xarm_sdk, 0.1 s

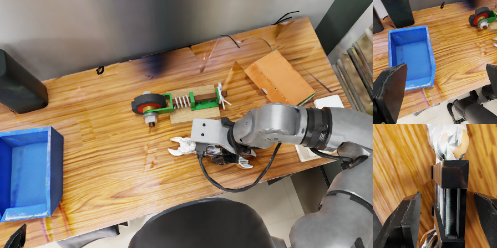R 226 -91 35, 12 32 -94, 92 -40 -2, 53. L 156 284 236, 75 -31 -58, -34 -94 6, 80. Camera 87 15 698, 30 -8 -95, -27 -96 0
right.set_servo_cartesian([226.4, -91.1, 35.1, -179.0, -20.1, 66.0])
right.set_gripper_position(563)
left.set_servo_cartesian([155.7, 284.0, 235.9, 174.3, -54.2, -15.4])
left.set_gripper_position(850)

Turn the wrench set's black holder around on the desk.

right.set_servo_cartesian([233.2, -89.2, 40.9, -180.3, -21.1, 65.9])
right.set_gripper_position(553)
